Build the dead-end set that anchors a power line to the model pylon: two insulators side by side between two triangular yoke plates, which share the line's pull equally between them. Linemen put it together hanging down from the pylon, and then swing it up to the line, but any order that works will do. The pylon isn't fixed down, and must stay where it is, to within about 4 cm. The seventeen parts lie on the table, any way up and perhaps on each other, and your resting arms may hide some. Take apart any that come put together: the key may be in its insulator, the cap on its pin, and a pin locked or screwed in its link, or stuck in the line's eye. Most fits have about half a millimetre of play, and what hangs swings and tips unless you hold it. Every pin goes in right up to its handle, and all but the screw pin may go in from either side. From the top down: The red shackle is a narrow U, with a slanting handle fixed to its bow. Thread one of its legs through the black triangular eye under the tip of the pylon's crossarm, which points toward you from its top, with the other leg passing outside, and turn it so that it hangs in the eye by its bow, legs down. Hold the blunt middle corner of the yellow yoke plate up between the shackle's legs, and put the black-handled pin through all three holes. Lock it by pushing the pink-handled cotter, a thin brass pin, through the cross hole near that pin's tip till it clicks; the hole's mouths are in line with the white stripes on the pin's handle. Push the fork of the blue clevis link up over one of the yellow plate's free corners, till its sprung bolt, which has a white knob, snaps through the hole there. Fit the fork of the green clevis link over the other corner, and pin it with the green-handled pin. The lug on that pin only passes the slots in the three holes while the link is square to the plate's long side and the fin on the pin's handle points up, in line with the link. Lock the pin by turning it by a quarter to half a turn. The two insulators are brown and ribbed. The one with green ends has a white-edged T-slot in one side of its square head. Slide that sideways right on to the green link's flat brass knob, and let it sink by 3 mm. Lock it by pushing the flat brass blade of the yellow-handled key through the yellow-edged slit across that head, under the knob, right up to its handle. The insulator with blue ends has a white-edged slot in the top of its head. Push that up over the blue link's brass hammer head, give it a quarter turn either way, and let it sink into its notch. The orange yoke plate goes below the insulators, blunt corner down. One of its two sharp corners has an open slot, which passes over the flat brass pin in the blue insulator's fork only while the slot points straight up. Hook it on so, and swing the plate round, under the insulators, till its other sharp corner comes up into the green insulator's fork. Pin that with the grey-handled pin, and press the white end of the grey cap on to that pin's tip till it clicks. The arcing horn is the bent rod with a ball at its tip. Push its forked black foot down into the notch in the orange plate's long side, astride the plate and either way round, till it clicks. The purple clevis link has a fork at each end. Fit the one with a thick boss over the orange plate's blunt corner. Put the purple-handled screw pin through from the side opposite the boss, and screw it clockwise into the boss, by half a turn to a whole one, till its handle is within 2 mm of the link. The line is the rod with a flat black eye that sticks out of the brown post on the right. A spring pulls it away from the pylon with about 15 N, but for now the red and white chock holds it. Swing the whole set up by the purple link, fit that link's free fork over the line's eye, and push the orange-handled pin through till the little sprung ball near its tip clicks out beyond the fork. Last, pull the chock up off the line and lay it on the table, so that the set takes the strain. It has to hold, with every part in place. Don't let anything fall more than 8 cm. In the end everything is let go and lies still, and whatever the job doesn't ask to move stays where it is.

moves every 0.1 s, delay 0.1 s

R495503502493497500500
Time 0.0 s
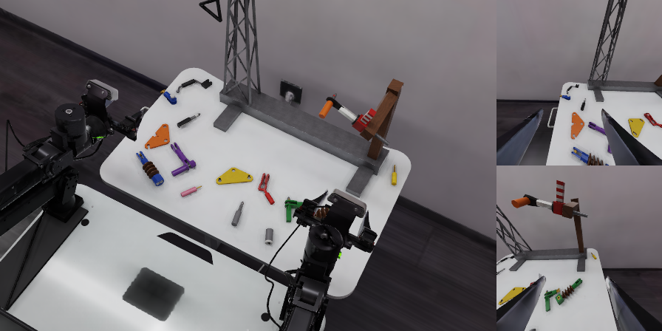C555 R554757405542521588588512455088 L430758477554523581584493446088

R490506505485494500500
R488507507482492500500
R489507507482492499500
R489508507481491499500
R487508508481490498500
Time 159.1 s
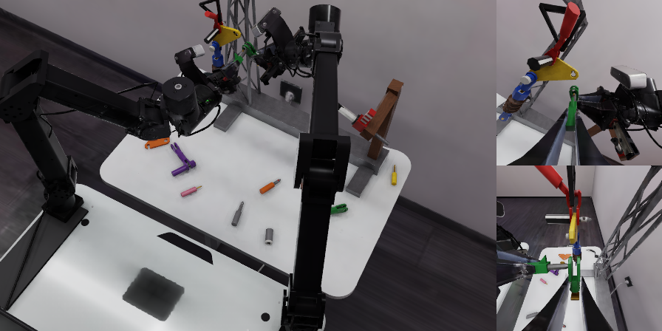C555 R505724483426549546553500585015 L495718472555501584561431461012

R498499499 L498498501
R499499499 L498498501
L498499501
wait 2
L497499498
L495500495
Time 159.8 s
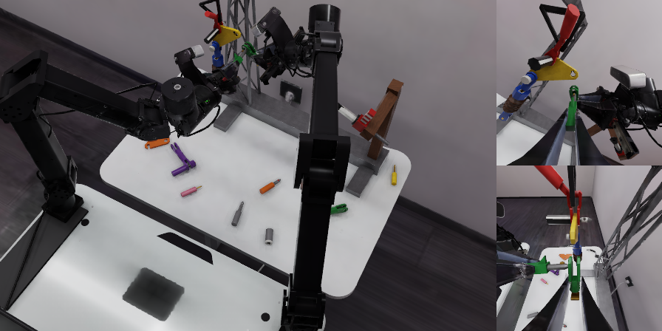C555 R505723483426549546553501585015 L494718472555500584560431461012

L492495499499500501490
R502502501 L488490505498500501490
R506503502 L487492509498498501490
R504500503 L488493509497497500490
R501498503500503499490 L489494509497498501490
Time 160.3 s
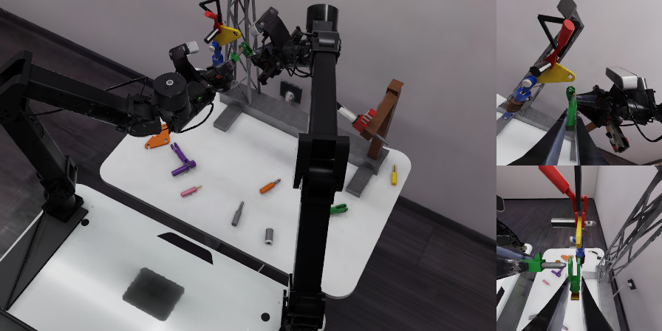C555 R504723482424548544551501586015 L492716470559502581559431459012

R500497503 L488491510497498500490
R500499502 L490494509498497500490
R499498501 L491496508499497500490
R499498502499501499490 L491495508499497500490
R499497502 L490493508498497500490
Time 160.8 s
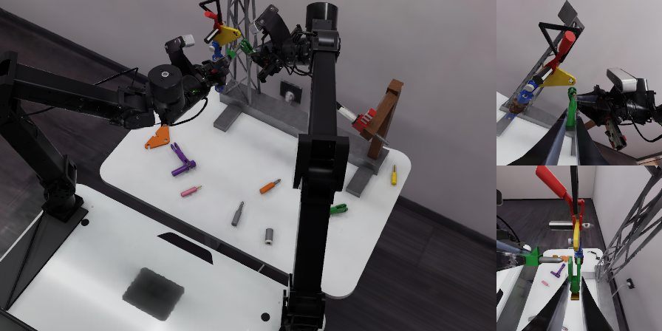C555 R503721483425548546552501585015 L490713471561505579559431459012

R499499502498502499490 L489493509498497500490
R499502501497502499490 L489494509498497500490
R499503501497502499490 L492496508499496499490
R500503501 L494498506499496499490
R501504501 L494498506500495499490
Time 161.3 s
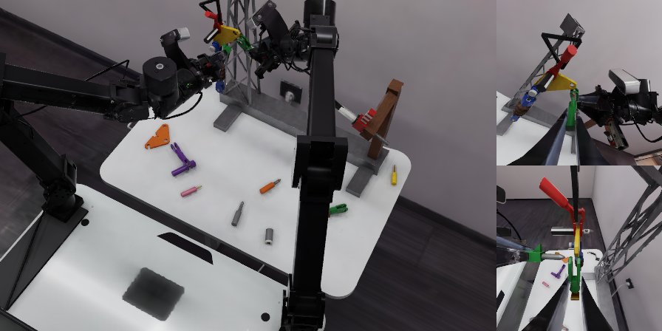C555 R502719483426548546553501585015 L488711472562507578559430459012

R501504501 L494498506500495499490
R501504501 L494498506500495499490
R501504501 L495498505500496499490
R501503501 L497498504
R501503501 L498499502
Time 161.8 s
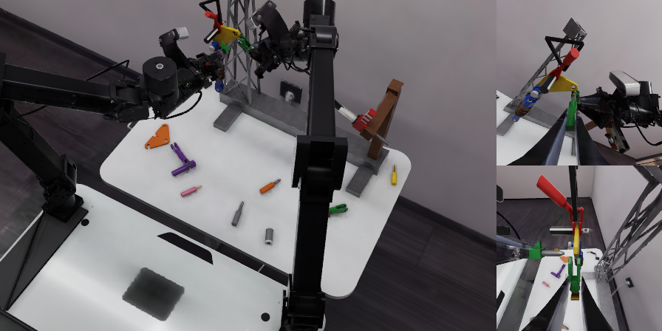C555 R503720483426549546554501584015 L487711473560507580560430461012

hold
hold
hold
hold
hold
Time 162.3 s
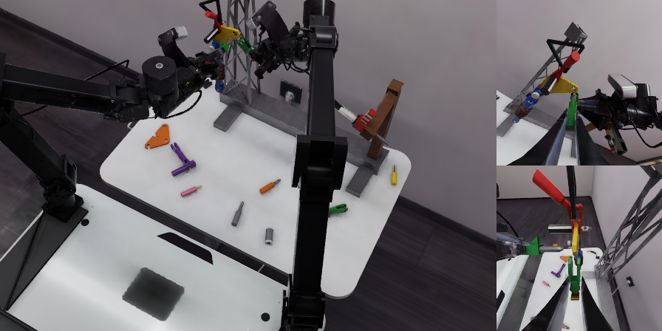C555 R503720483426550546554502584015 L487711473559506580560430461012

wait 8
R500501501
R500502501500499499490
R500502501
R500502500
hold
hold
hold
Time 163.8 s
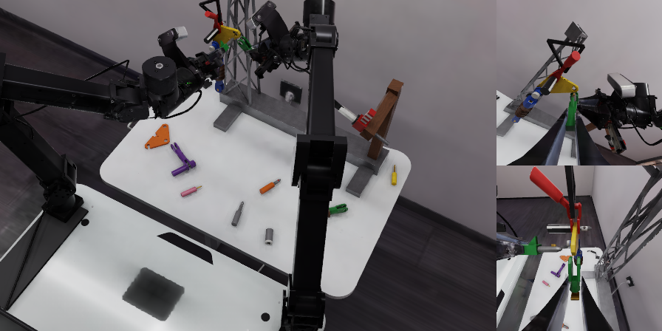C555 R503721484426550545553502584015 L487711473559506580560430461012

hold
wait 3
R499499500
R498498500
R498497500
R497497501
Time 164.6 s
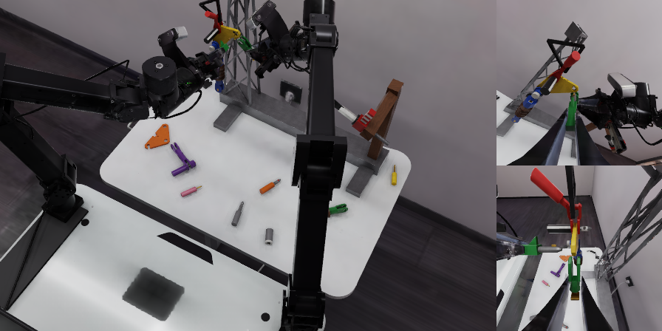C555 R503720484427550546553501585015 L487711473559506580560430461012

R497498501
R497498501
R495496501
R493494502
R492493503
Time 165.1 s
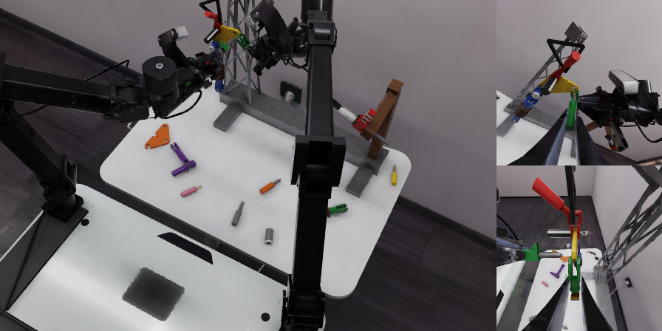C555 R501719485427550546553501585015 L487711473559506580560430461012

R493494503
R496498501
R498500500
hold
hold
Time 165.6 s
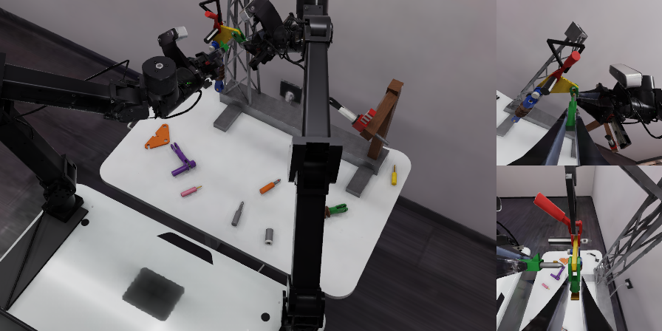C555 R500717486427550545553501585015 L487711473559506580560430461012

hold
hold
L501500503499499499490
L502500506
L502499505
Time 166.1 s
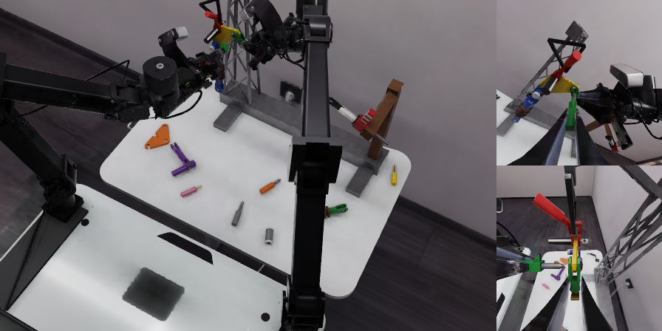C555 R499717486426550545553501585015 L487712474558507581560430463012

L501497502
L501497500
L501497499
L501497499
L501497499
L501498499
hold
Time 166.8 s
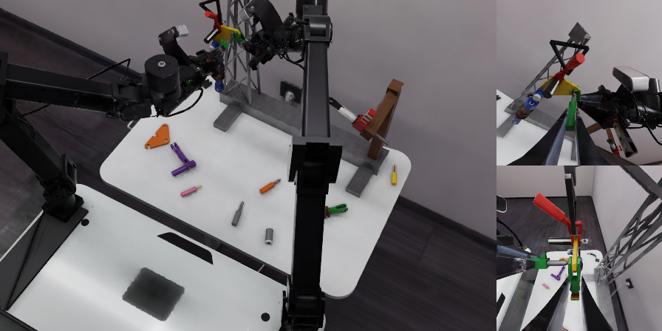C555 R499717486426550545553501585015 L487711475558507582560429463012

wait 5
L501499499
L501497498
L501498499
hold
L499502501
L499502501
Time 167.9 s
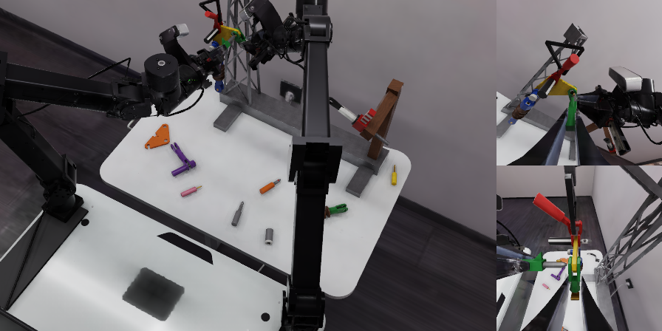C555 R499717486426550545553501585015 L488710474559506581559429463012

L499502501
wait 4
L499502501
L499503501
L499503501
hold
hold
hold
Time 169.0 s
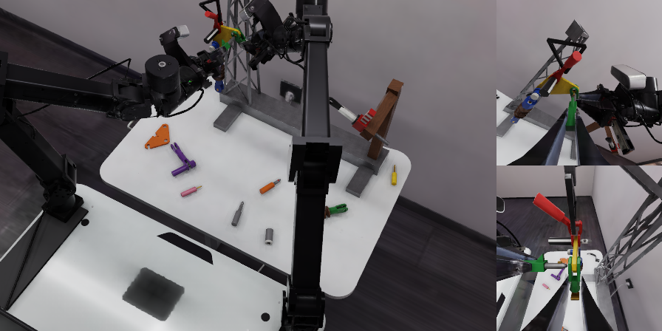C555 R499717486426550545553501585015 L488711474558507581560429463012

L499499501
L499499502
L500499503
L501499503
L502499502
L503499501
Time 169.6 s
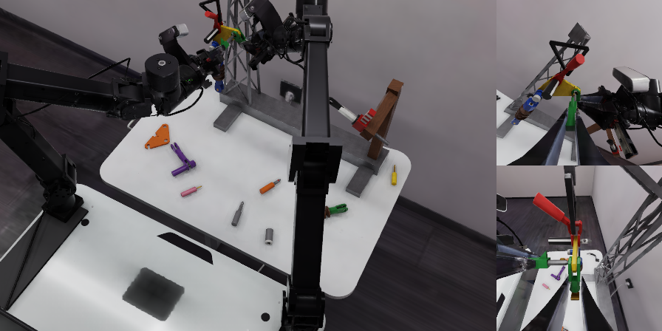C555 R499717486427551545553501585015 L487711476558507581560429463012

L503498502
L502498502
L501498502
L501498501
L501498501
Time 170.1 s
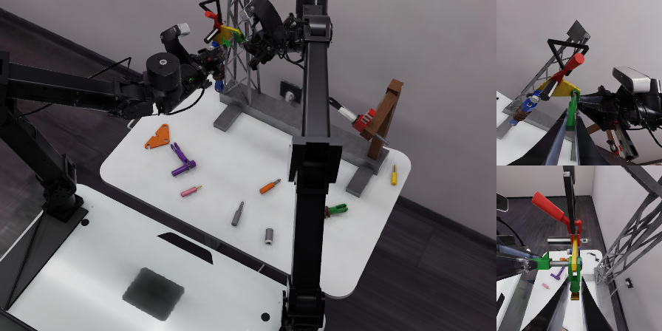C555 R499717486427551545553501584015 L488711476558507581560429463012

hold
hold
hold
hold
L501500502
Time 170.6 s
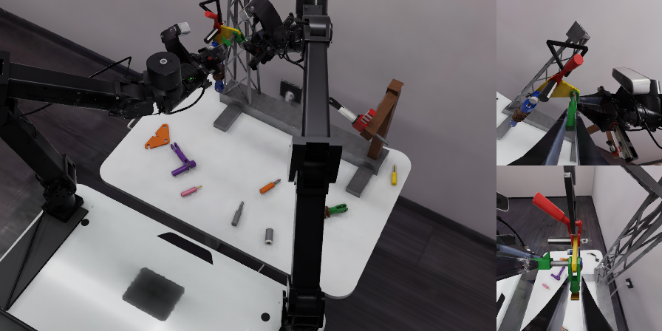C555 R499717486427551545553502585015 L488711476558507581560429463012

L502500503
L503500505
L503500505
L503500505
L503499505
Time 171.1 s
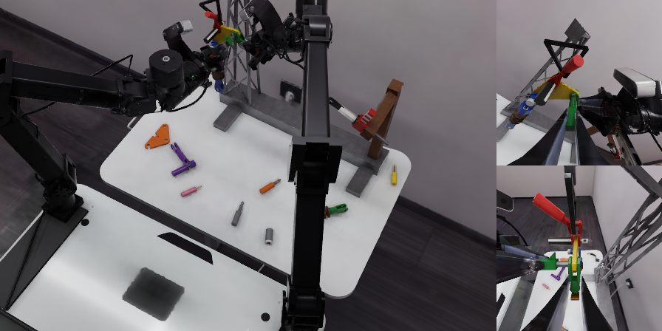C555 R499717486426550545553502585015 L489711478558507581560429463012

L503499505
L503500505
L503500504
L503500504
L503499505
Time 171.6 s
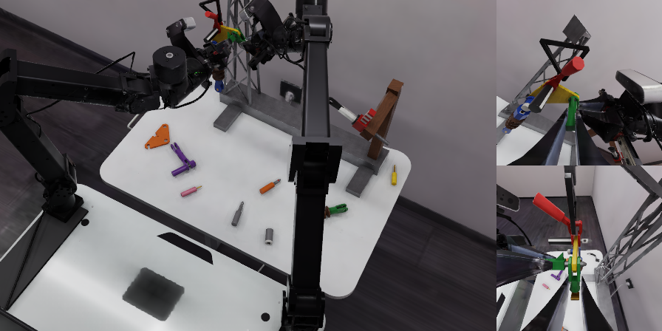C555 R499717486426550545553502585015 L491711480558507581560429463012

L503499505
L502500503
hold
hold
R498500499
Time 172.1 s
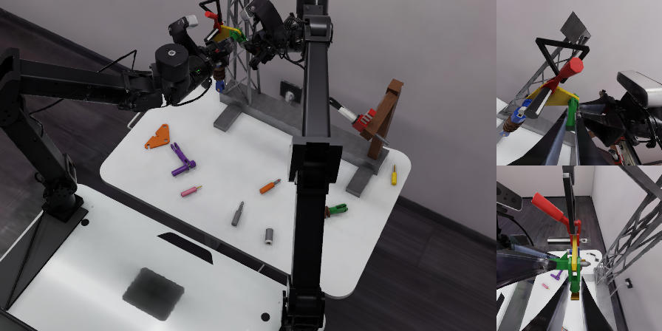C555 R500717486427550546554501584015 L492711482558507581560429463012

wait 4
R499500499
hold
R499500498
R499500499
R499500499
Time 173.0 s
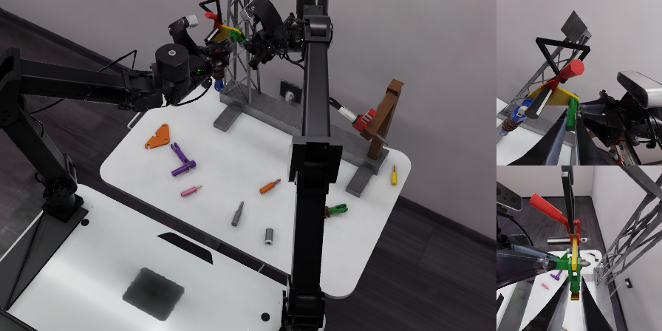C555 R500717486427550546554501584015 L492711482558507581560429463012

R499499498
R499500498
R499500499
hold
R499499499
R498500499
R498500499
hold
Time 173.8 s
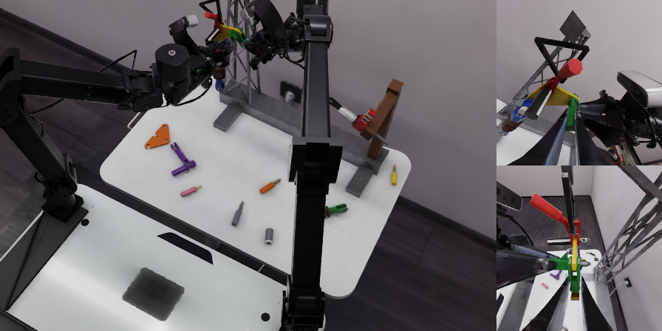C555 R500717486427551546554501584015 L492711482559507581560429463012

hold
hold
hold
hold
hold
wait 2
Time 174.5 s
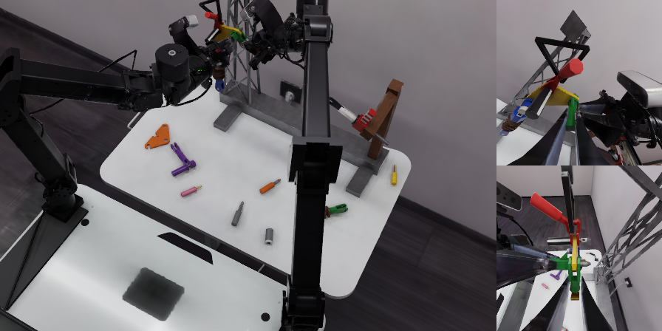C555 R500717486427551546554501584015 L492711482559507581560429463012

hold
hold
hold
hold
hold
hold
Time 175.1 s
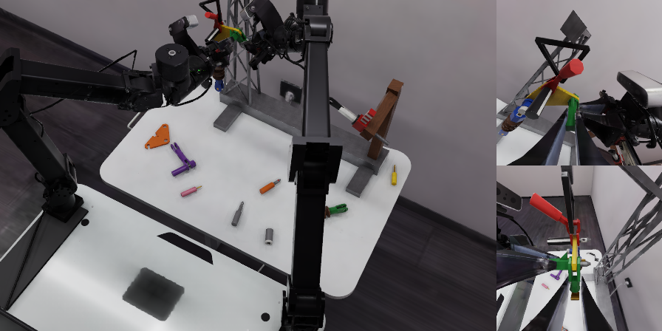C555 R500717486427551546554501584015 L492711482559507581560429463012

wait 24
R500501500501500501490 L500501500498499497490
R499501500501500502490 L500501500497500494490
R500501500502501503490 L500501500496500491490
R500500501503501503490 L501500500495500490490
R500500501503500504490 L501499501495501489490
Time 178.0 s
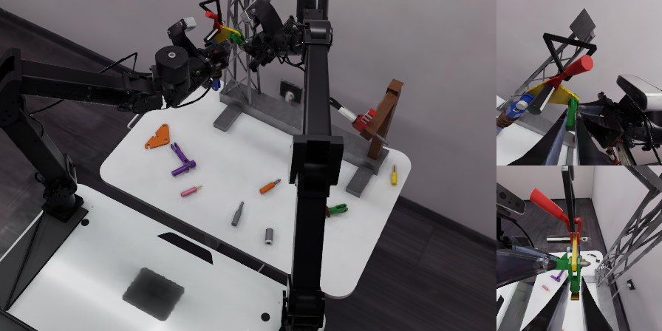C555 R499718486425548546554502584015 L491712482558507581556424466012

R500501501503500504490 L501500501494501489490
R500502501504501505490 L501501501494501488490
R500501501504501505490 L501500500494501487490
R500500502504500505490 L501500501493501485490
R500501502504500506490 L501501501492501485490
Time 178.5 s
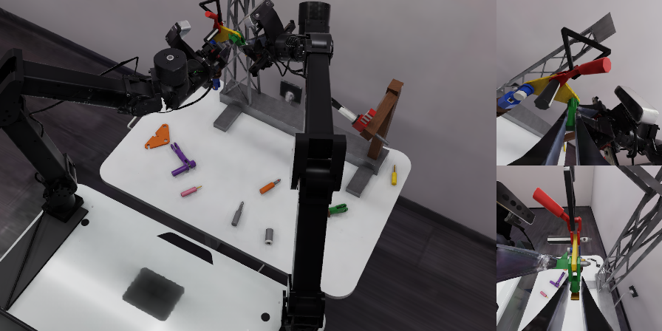C555 R499719486422540548554503584015 L491712481559504580542413473012

R500502501505501507490 L501502500491501484490
R499502502506501507490 L501502500491501483490
R499501503506501507490 L501501501490501481490
R499501503506501508490 L501502501490501480490
R499501502507501508490 L501502501490502480490
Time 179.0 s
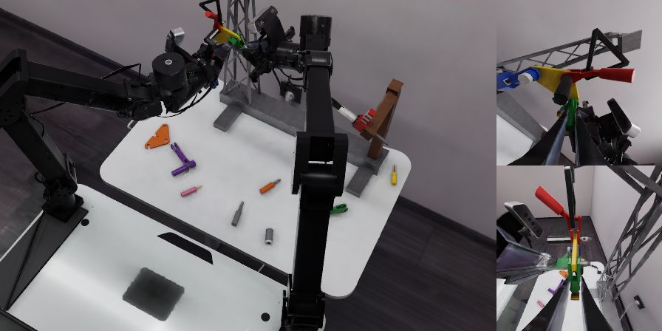C555 R498722487418528551554504584015 L491714481560501580518402488012

R499501502507501509490 L501502500489502479490
R499500503507501509490 L501501500489502479490
R499500503507501509490 L501501500489502479490
R499501503508501509490 L501502500489502479490
R499501503508501509490 L501502500489502479490
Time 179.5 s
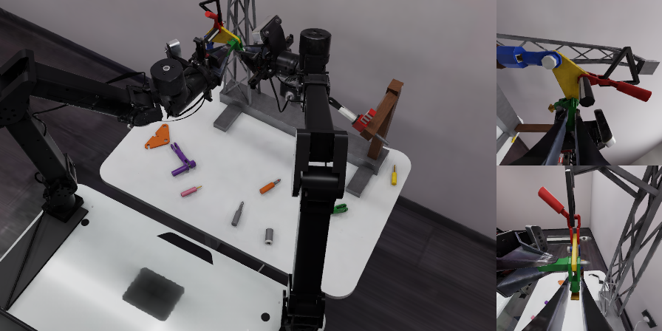C555 R497724487416514553554504584015 L491716482560497580491400503012

R498501503507501509490 L500502500489502479490
R498502504506501509490 L500504500489502480490
R498502504506502509490 L500504500489502482490
R499501503506502509490 L500503500490502483490
R499501503505502508490 L501503500491502484490
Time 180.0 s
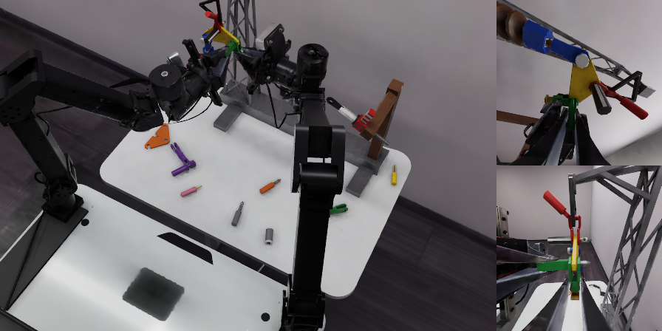C555 R495726488415499553553504585015 L490717482559492580463409519011

R499501504505503508490 L501503500491502484490
R499501504505503508490 L500503500491502485490
R499500504505503508490 L500502500492502486490
R499499503504503507490 L501502500493502488490
R500499503504504507490 L501502499493502489490
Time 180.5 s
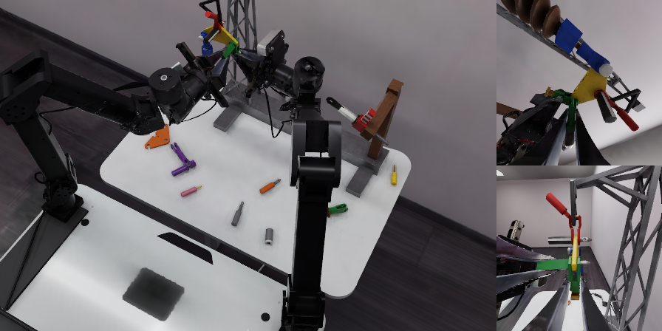C555 R494727489415488552552504585015 L490718482558489581444422530012

R500500503504504507490 L501502499494502490490
R500499503504504507490 L501502499494501490490
R501499503504504506490 L502502499495501491490
R501499503503504506490 L501501499495501491490
R501498502503503505490 L501501499497502494490
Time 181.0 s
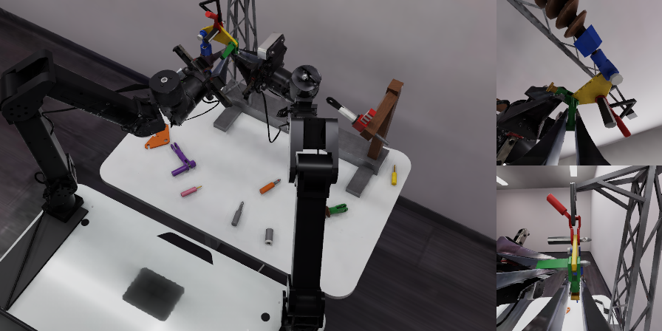C555 R493728490417481552552504585015 L489718483556488582434434536012

R502498502502503504490 L502500498498502497490
R502497502502504503490 L503500498
R503497502502504503490 L503500498
R503498502502504503490 L503500498
R503497502502503503490 L503500498
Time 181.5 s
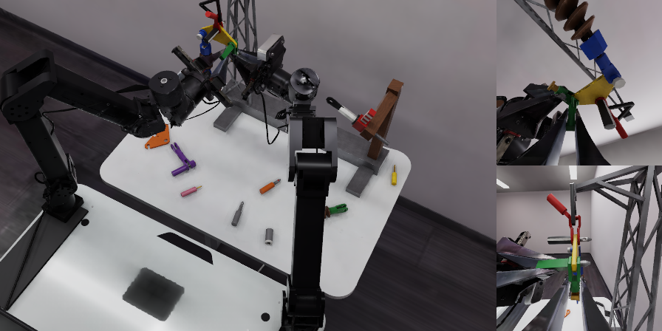C555 R493728490418479552553505585015 L489719483556488582432437537012

R502497502501503502490 L502500499
R502498502 L502500499
R502498502 L502500499
R502498502 L502500499
R502498501 L502500499
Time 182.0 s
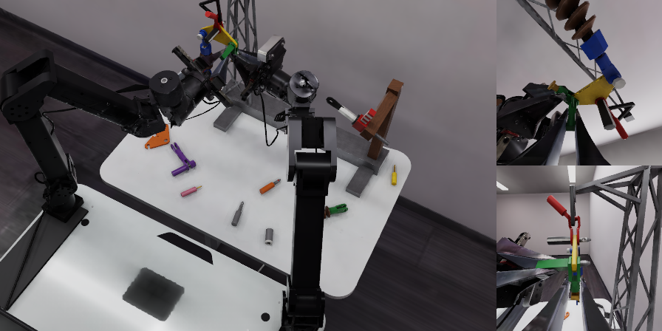C555 R493728490418477553554505584015 L489719483556488582432437538012

R502498501 L502500498
R502498501
R501499501
R501499501
R501499501
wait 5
R501500501500500500515
R501500501500500500515
R501500500500500500513
